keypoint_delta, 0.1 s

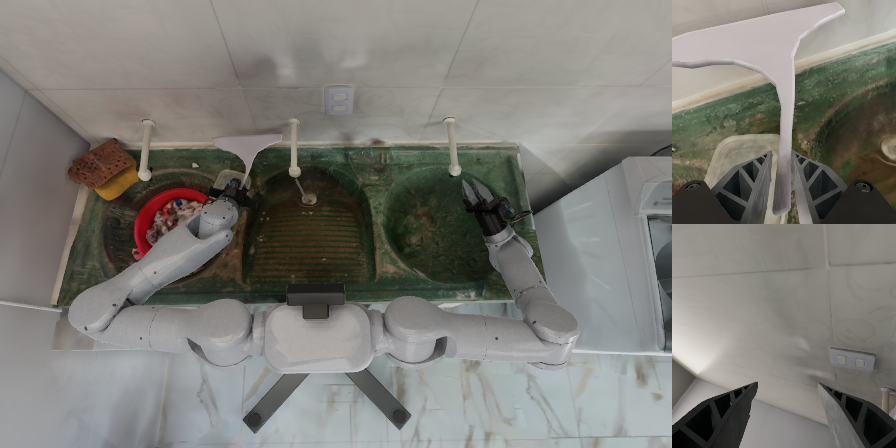R 367 917 423, -56 -44 70, -26 90 36, 41. L -289 1078 481, 4 66 75, 96 19 -22, 13. Camera 1205, 1 95 32, 100 -1 0

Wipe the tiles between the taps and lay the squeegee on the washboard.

R500500500501496498499504502 L522432483483498503508502496
